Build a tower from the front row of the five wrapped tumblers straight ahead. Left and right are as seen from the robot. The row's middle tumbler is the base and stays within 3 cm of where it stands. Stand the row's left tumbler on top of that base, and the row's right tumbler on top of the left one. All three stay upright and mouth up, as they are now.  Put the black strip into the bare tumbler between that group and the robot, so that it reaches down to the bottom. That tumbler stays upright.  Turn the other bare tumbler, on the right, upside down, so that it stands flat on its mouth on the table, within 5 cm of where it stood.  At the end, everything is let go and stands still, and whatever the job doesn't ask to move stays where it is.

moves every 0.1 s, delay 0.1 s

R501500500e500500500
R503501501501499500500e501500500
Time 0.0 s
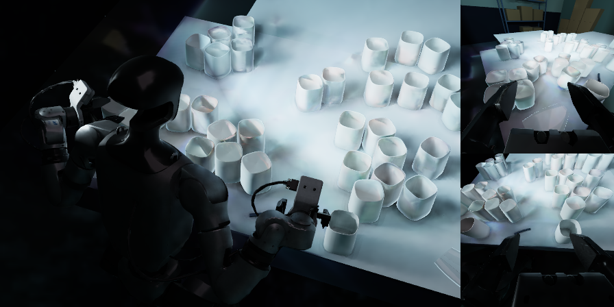C548 R541759442519559578596506472080e501753389 L428761523583526550552495415080e402768461

R506501502503498500500e501501501
R510502504504497500500e502501502
R513504504505497500500e503501502
R516506505506497499500e503501502
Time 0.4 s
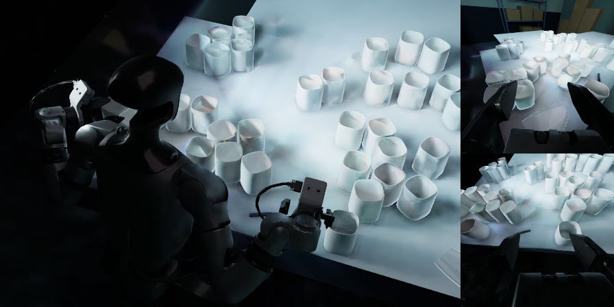C548 R543760442517556581596508474080e501754390 L428761523583526550552495415080e402768461

R519508505507497499500e503501502
R520510505508497498500e504502503
R521513505509498498500e504502503
R521515503509499498500e504502504
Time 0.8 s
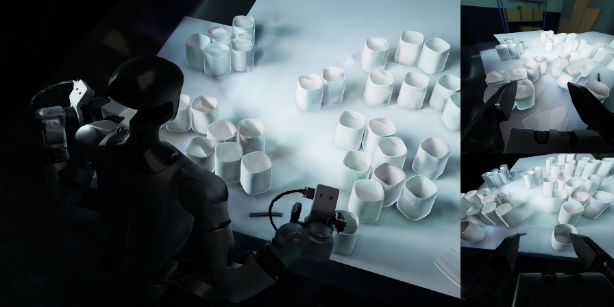C548 R550764443516550585597509477080e502754391 L428761523583526550552495415080e402768461

R520518502508500498500e504502504
R520520500507500497500e505502504
R519522498506501496500e505501504
R517524496505502496500e505501504
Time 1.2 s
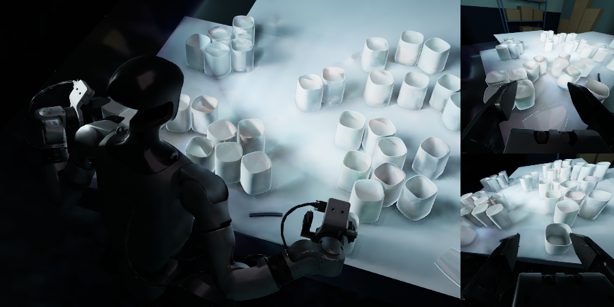C548 R557772443517543588597510476080e504755392 L428761523583526550552495415080e402768461

R514524495504503496500e504501503
R512522494503503495500e504501503
R510520493502503494500e504501503
R509518492501503494500e504501503
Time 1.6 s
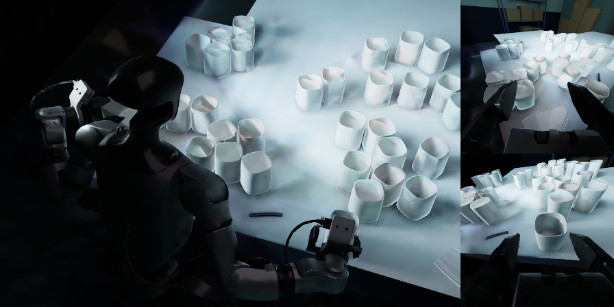C548 R561782441522541589596508473080e505756393 L428761523583526550552495415080e402768461

R507515492500503495500e504500503
R505511493500502496500e503500502
R504506495500501496500e502500501
R504501498501501497500e502500501
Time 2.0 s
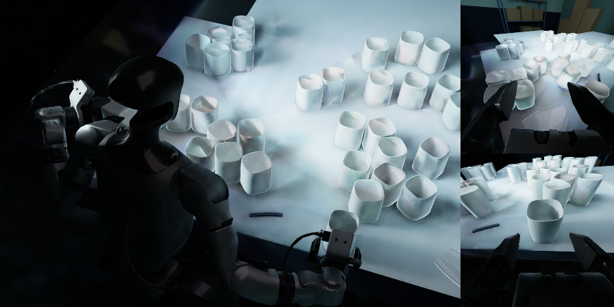C548 R563789437526541587595504470080e505756394 L428761523583526550552495415080e402768461

R503497500501500497500e501499500
R503495501
R503494502
R503494502
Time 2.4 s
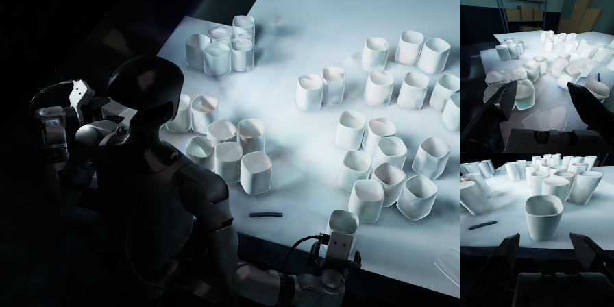C548 R563791437527541587595502470080e506756395 L428761523583526550552495415080e402768461

R502493502
R502494502
R501496501
R501498500
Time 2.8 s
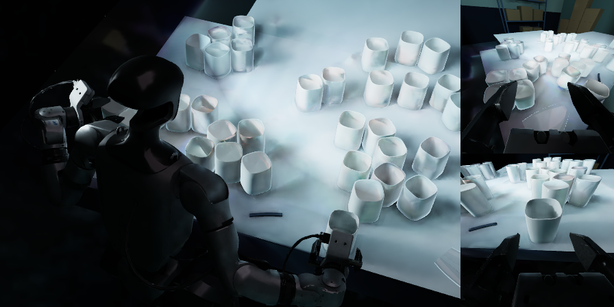C548 R563790437527540588595501470080e506756395 L428761523583526550552495415080e402768461

hold
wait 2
R502503505
R503506510
R504510513
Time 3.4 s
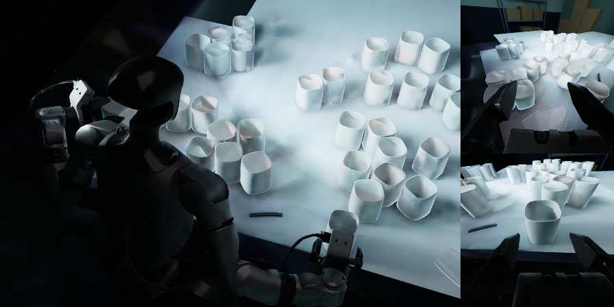C548 R564789438527539588595501470080e506756395 L428761523583526550552495415080e402768461

R502513511
R500512507
R500511507
R500510508
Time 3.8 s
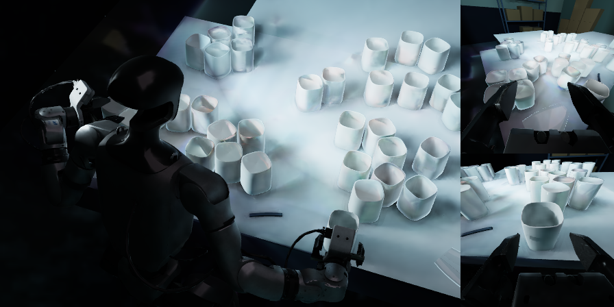C548 R566791442528538588595501470080e508758398 L428761523583526550552495415080e402768461

R501509510
R500509509
R500509508
R500509507
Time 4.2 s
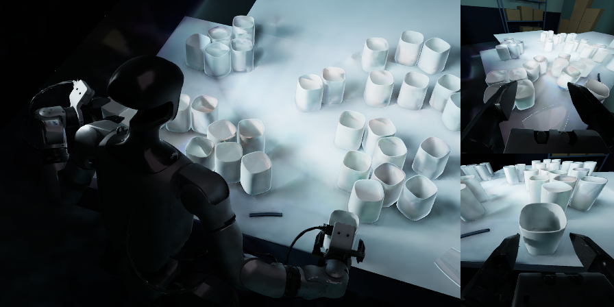C548 R567792445528538588595500470080e509759400 L428761523583526550552495415080e402768461

R500509507
R499508506
R499508506
R499507506
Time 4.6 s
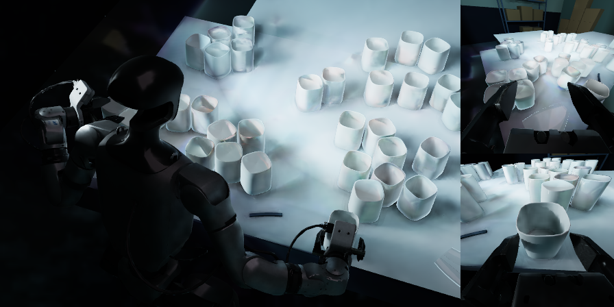C548 R567793447528539588595501469080e510759401 L428761523583526550552495415080e402768461

R499507506
R499507506
R499507506
R499507506
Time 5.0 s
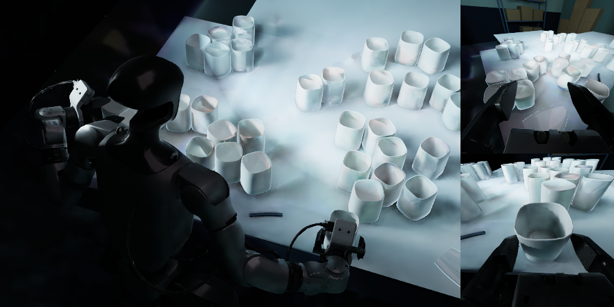C548 R568794448528539588595501469080e511760403 L428761523583526550552495415080e402768461

R499507506
R499506506
R499506506
R499506506
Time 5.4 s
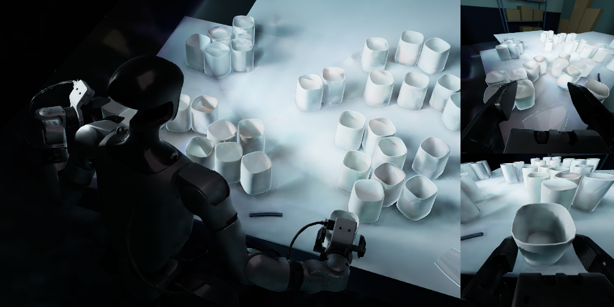C548 R568795450528539588595501469080e512760404 L428761523583526550552495415080e402768461

R498507506
R498506504
R497505503
R498504503
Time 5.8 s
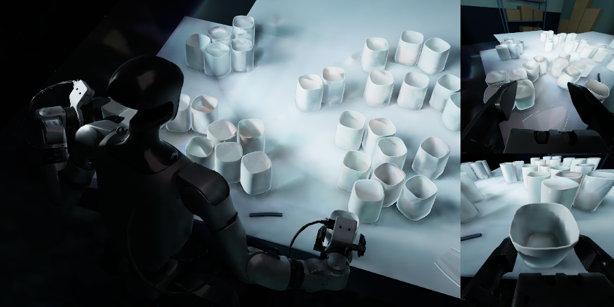C548 R569796451528539588595501469080e512760405 L428761523583526550552495415080e402768461

R497504503
R497504503
R498503502
R499501501
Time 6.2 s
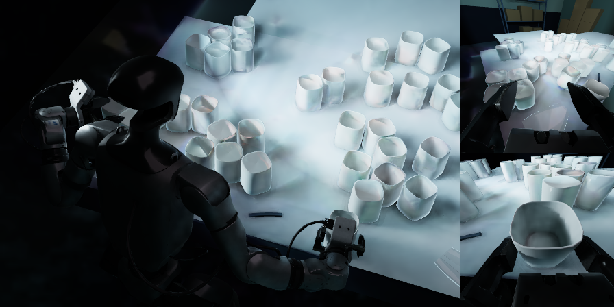C548 R568796451528540588595501470080e512760405 L428761523583526550552495415080e402768461

hold
hold
hold
R500500500500500500460
R500500500500500500460
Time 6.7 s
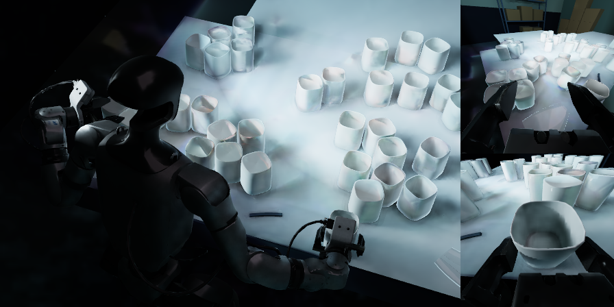C548 R568796451527540588595501470076e512760405 L428761523583526550552495415080e402768461

R500500500500500500460
R500500500500500500460
R500500500500500500460
R500495500
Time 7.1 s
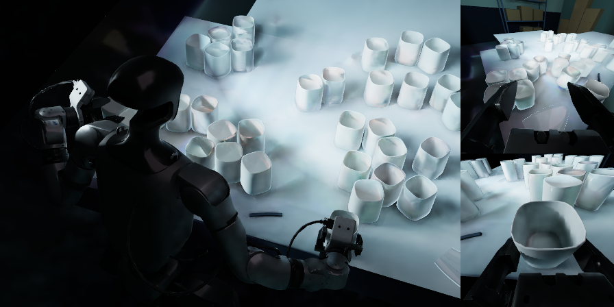C548 R568796451527540588595501470071e512760404 L428761523583526550552495415080e402768461

R500490500
R500485500
R503481501
R503484502
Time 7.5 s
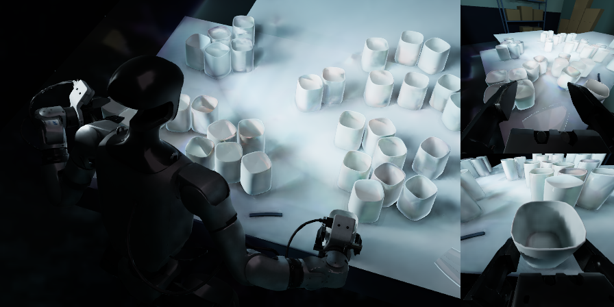C548 R567795451526542587596501470071e511760403 L428761523583526550552495415080e402768461

R503490501
R503494500
R503495500
R503495500
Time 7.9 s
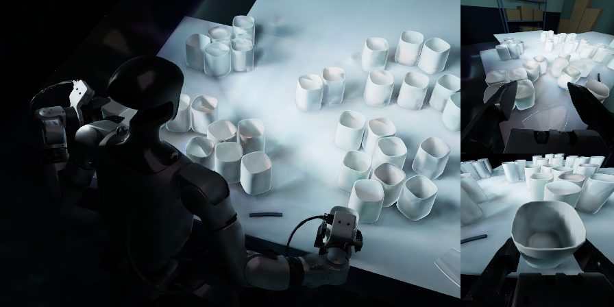C548 R567793452526541587596501471071e511759402 L428761523583526550552495415080e402768461

R503495499
R502496499
R502497500
hold
hold
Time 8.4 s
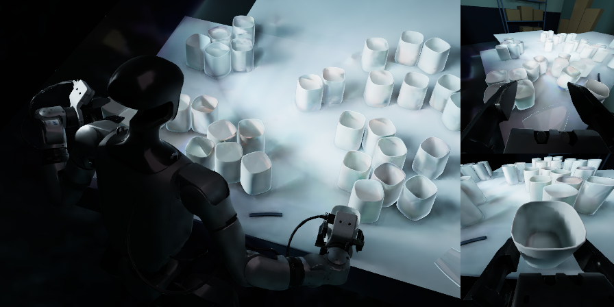C548 R568792451527540587595501470071e511759402 L428761523583526550552495415080e402768461

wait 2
R498500502496499500490
R497500504492497500490
R494500507485495500490
R492503509481493500490
R490504509478492500490
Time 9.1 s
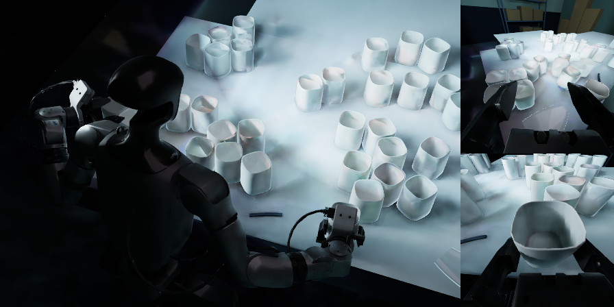C548 R568790453525548584596497473071e513756400 L428761523583526550552495415080e402768461

R491505509478492500490
R491505508477493499490
R492505507477493499490
R492504507477493499490
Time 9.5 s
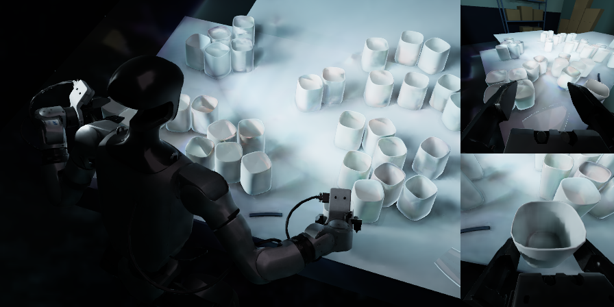C548 R565790457517567572598491485071e517751400 L428761523583526550552495415080e402768461

R493504506477493499490
R493505504477494499490
R494506502476494499490
R493508500476494499490
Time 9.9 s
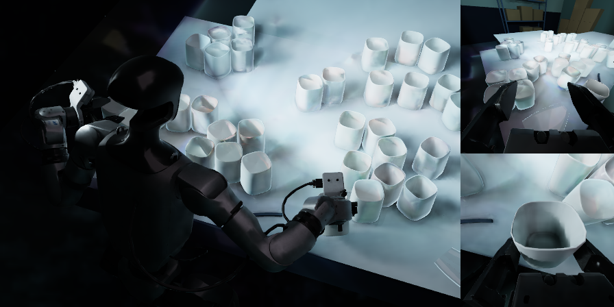C548 R562790461513583555599487497071e524745404 L428761523583526550552495415080e402768461

R493509498476494499490
R492511495476494499490
R493511494476494498490
R493511493475494497490
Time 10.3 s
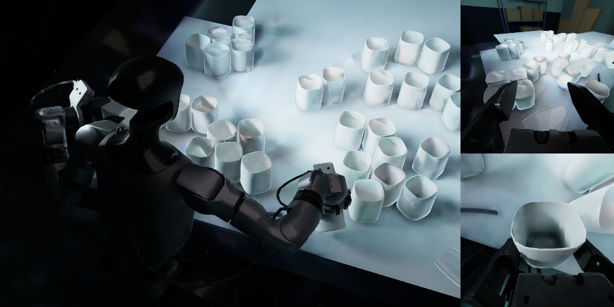C548 R559791463509594533599487510071e530741412 L428761523583526550552495415080e402768461

R493511492475494497490
R494511492476494497490
R494511492477494497490
R499508493483497497490
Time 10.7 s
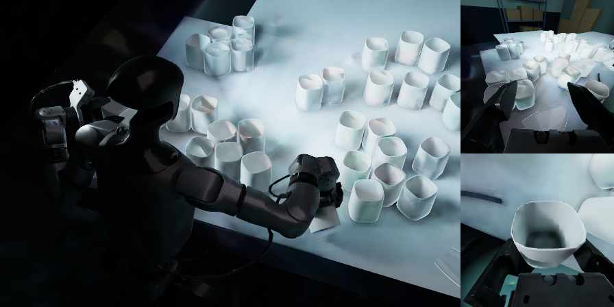C548 R555793463508599509597490524071e533738421 L428761523583526550552495415080e402768461

R500506494485497497490
R500505496485497497490
R500504498486496496490
R501504497486496496490
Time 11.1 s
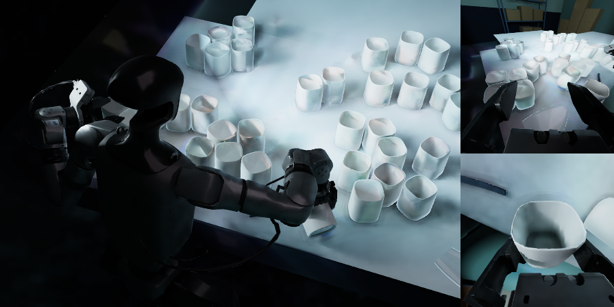C548 R552796462509599490594495532071e533738429 L428761523583526550552495415080e402768461

R502504497486496496490
R503503499487497496490
R504502499489498496490
R506501498491498495490
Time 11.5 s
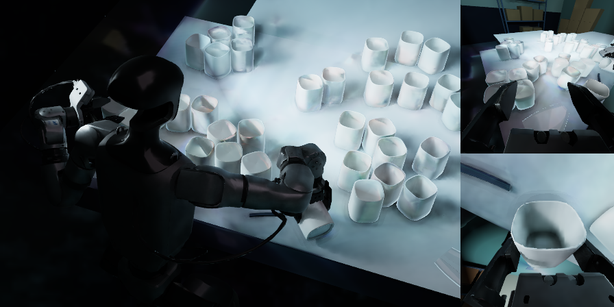C548 R551798461510597476593500537071e533738435 L428761523583526550552495415080e402768461

R506501500492497495490
R506502501492497496490
R506502502493497496490
R507501501494498496490
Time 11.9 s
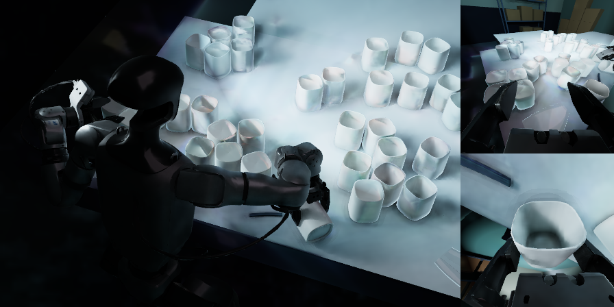C548 R550799460511594469592502540071e532738439 L428761523583526550552495415080e402768461

R507501501495498495490e498496513
R507499503497499496514e499495510
R505499501499500497509
R505499501500500497508
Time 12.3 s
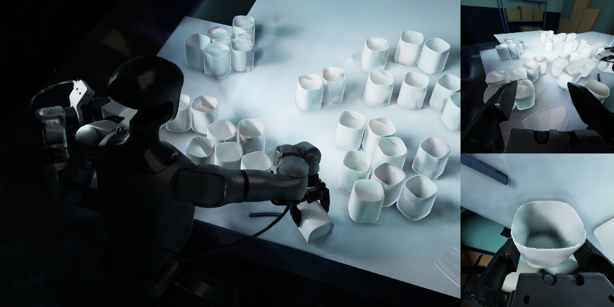C548 R551800460513592464591503542075e532738442 L428761523583526550552495415080e402768461

R505498502
R504498502
R504497503
R504497502
